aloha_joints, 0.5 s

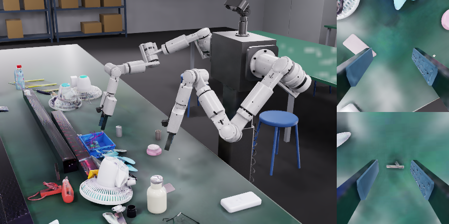R joints -28 65 38 -47 51 73 14, 630 -403 39, 30 0 -95, 1 -100 0, 50. L joints -128 -93 140 -111 -25 120 -34, 449 199 157, 23 -14 -96, -50 -86 0, 63. Camera 991 1675 880, -32 -88 -34, -94 34 0
[-2.226, -1.623, 2.442, -1.938, -0.443, 2.102, -0.598, 0.67, -0.484, 1.133, 0.659, -0.827, 0.886, 1.269, 0.240, 0.53]

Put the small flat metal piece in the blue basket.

[-2.226, -1.623, 2.442, -1.938, -0.443, 2.102, -0.598, 0.67, -0.494, 1.142, 0.660, -0.810, 0.878, 1.252, 0.247, 0.53]
